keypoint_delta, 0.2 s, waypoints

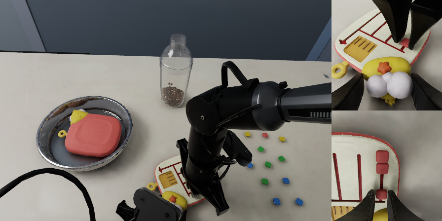R 85 472 208, -1 100 -4, 41 -3 -91, 13. L 31 486 170, 43 54 72, 86 1 -52, 56. Camera 509, 3 73 68, 100 -4 0

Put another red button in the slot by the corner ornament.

R515503505506499490496500513 L501500498465501521533501480
